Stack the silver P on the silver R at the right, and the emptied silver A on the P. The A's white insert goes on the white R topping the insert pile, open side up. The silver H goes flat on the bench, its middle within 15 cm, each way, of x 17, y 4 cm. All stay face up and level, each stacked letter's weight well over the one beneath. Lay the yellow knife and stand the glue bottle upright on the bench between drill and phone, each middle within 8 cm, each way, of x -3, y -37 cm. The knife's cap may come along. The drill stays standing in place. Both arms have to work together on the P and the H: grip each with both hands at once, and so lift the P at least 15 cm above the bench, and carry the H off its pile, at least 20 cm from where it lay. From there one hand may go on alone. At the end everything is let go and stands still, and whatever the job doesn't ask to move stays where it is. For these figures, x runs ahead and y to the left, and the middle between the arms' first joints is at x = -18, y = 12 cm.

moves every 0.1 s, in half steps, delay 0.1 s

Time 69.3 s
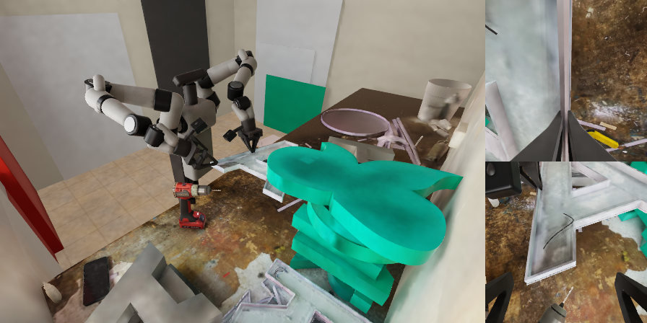C535 R472614428572557539547501412089e369568467 L509632463516597484452522585004e502561555

L495492482
L495492482
L493494483
Re492512496 L497494488
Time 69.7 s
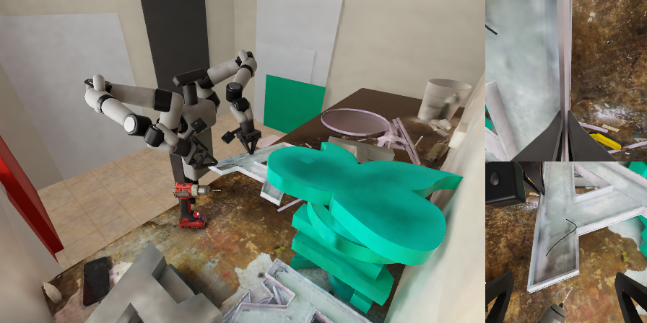C535 R472614428573557539547500412089e369569467 L507633460516597484453522586004e502561552

Re492512496 L498494489
L497494488
L494494484
L494494484
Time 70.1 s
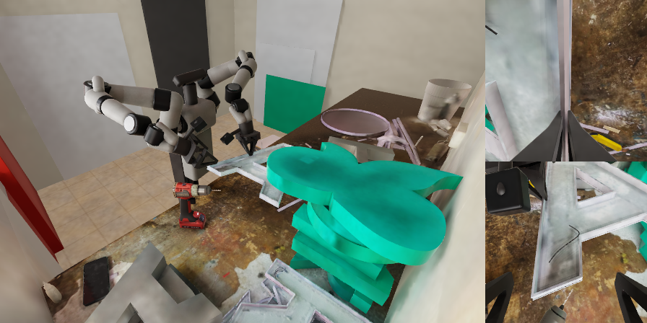C535 R472613428573556539547500412089e368570467 L507633458517597484453522586004e502562551

L496494491
L498494494
L501492494
L501492494
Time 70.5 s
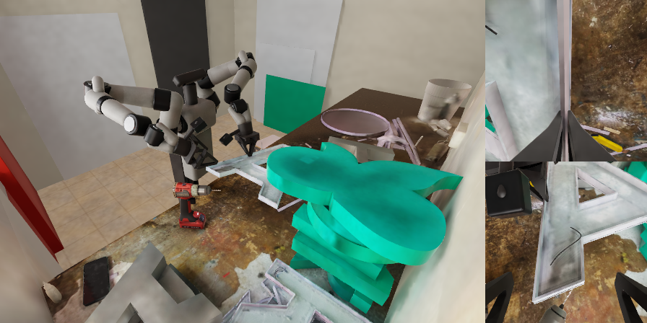C535 R472614428573556539547500412089e368570467 L506633457516597484453522586004e502562549

L501492497
L501492497
L501496497
L502496499
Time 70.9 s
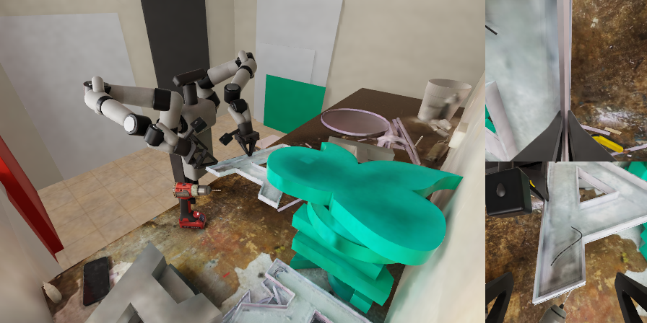C535 R472614428573556539547500412089e368570467 L506632457516597484453522586004e502562549

hold
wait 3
R511512509501500497500
R522524519
R528530527499498496500
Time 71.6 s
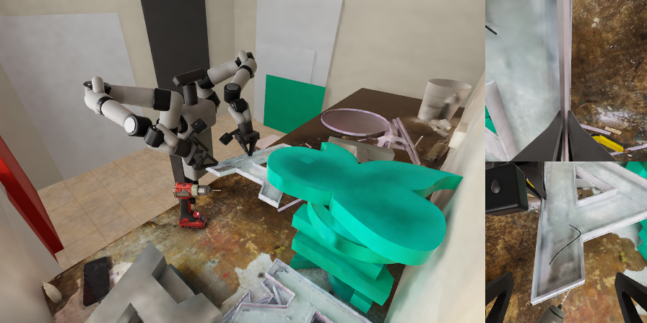C535 R473615428574556538546500411089e368570466 L506632457517597483453523585004e502562549

R528528527
R522534519
R521532517
R518532517
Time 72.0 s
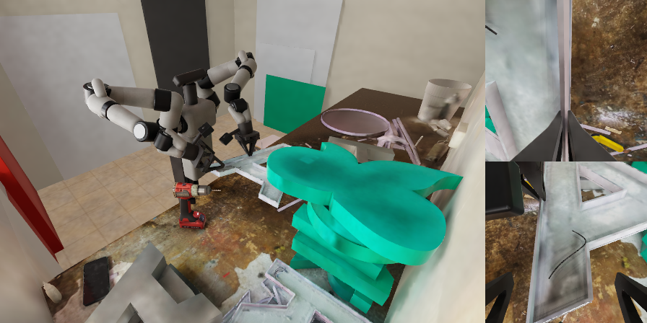C535 R478621431575555537546498411089e369571463 L506632457517597483453523585004e502562549

R518530517
R517526515
R517522515e502516482
R513514513e498516487
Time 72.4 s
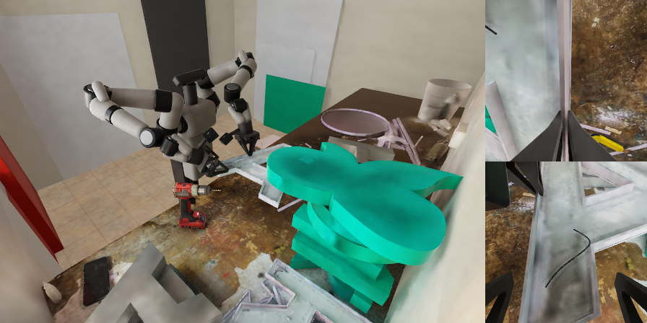C535 R481627433575555538546499411089e371572460 L506632457517597483453523585004e502562549

R513504508
R512500504
R512508507
R507506507
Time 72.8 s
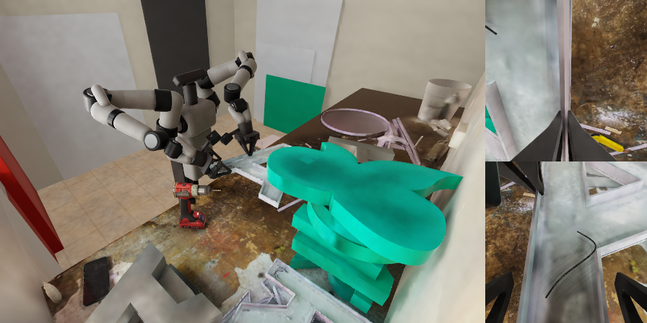C535 R483629435575554538546498411089e372574457 L506632457517597483453523585004e502562549

R507506507
R508508509
R509510511
R509508511
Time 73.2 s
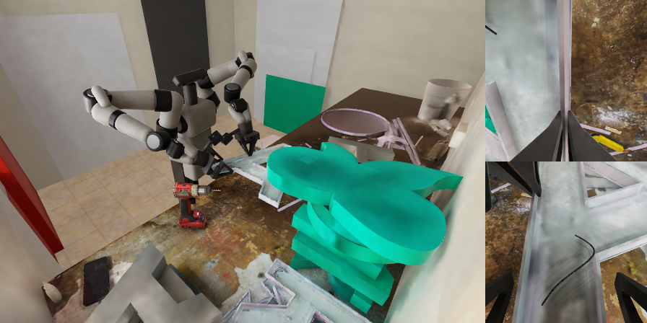C535 R485630435575554537546498411089e372575456 L506632457517597483453523585004e502562549

R506506508
R502504506e497510499
R499502506e496510501
R503494501
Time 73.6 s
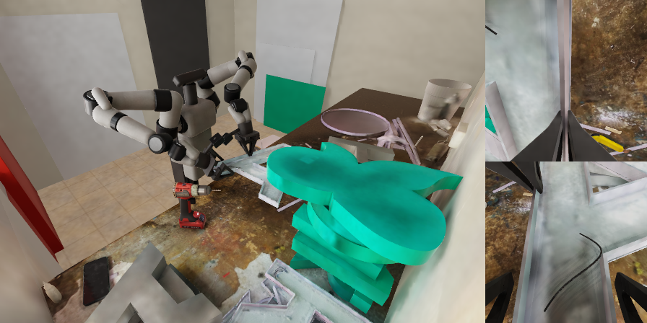C535 R485632436574555538546500411089e373576455 L506632457517597483453523585004e502562549

R505488504
R502496503
hold
R499500503502500499460
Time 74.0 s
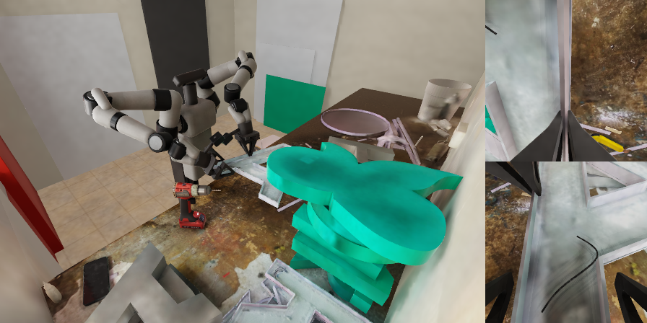C535 R486631436575555538546498411089e372576455 L506632457517597483453523585004e502562549

R499500503502500499460
R501500502500500500460
R500500500500500500460
R500500500500500500460
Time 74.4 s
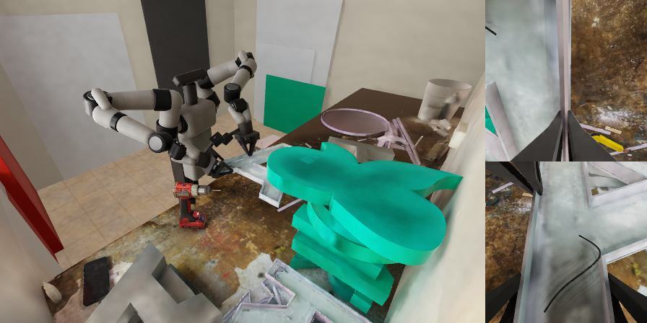C535 R486631436575554538546499411069e372576455 L506632457517597484453523586004e502562549

R500500500500502500460
hold
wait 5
L500500500500500500540
L500500500500500500540
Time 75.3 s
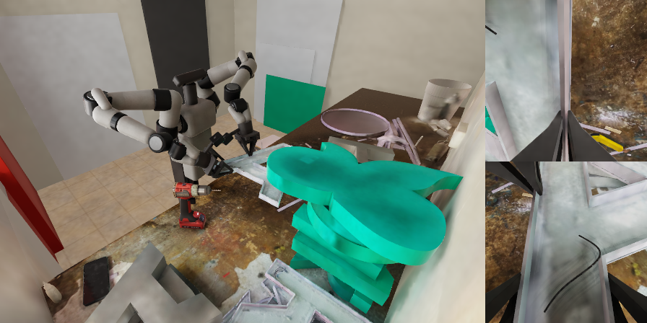C535 R486631436575555538546499411069e372576455 L506632457517597483453523585009e502562549

L500502500500500500540
R502494499 L501506502501500502540
R502494499 L501506502501500502531
R502496499 L501504502500498500517
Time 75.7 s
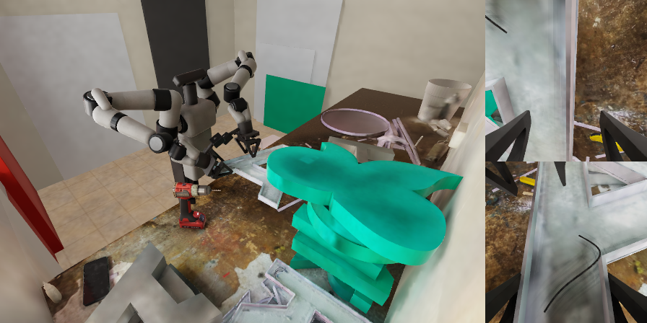C535 R485632436574555538546500411069e372576455 L506631456517597483453523585067e502561549

R502496499
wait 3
L500490500
L501480502
L502462503502502499500
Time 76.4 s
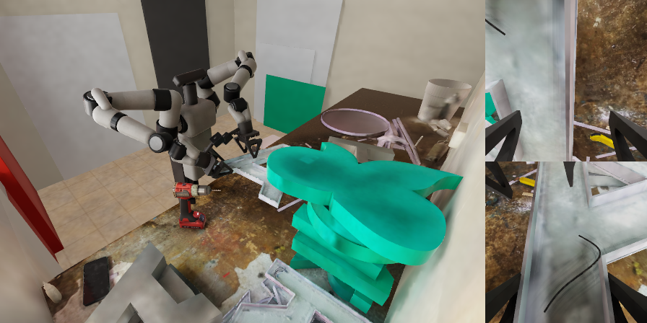C535 R486632436575555538546499411069e372576455 L506631456517597483453523585078e502561550

L504440507
L533454517501508490500
L559480528500516483500
L571502537502516482500
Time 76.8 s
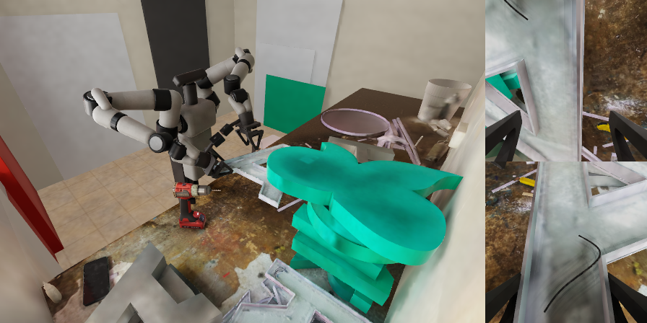C535 R486632436575555538546499411069e372576455 L510622457522596481459527587078e499559554

L566510540502516482500
L562510535501518480500e512516547
L566510533501520480500e514518546
L566516533502518482500
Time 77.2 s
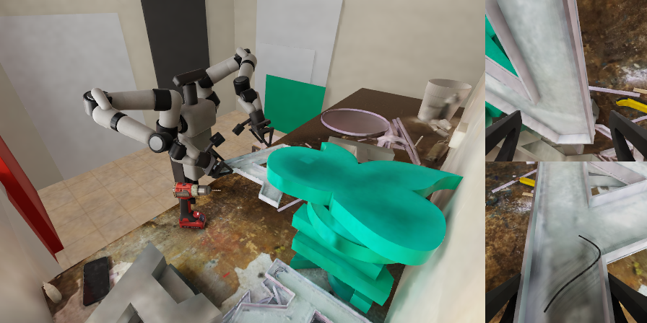C535 R486632436575555538546499411069e372576455 L524623464533592478476530592078e500560563

L568516534502518482500
L563512530500520483500
L566512530500518483500
Re497510499 L570512532502516484500
